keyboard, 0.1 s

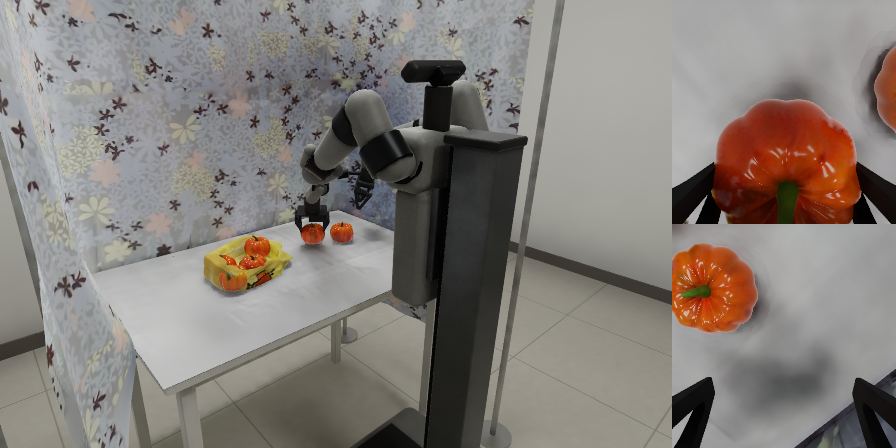R 89 490 1576, -24 97 2, 9 0 100, 89. L -83 560 1458, -1 97 24, 100 0 4, 72. Camera 616, 0 34 94, 100 0 0

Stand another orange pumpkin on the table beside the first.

L> a1 f4 s1 x10
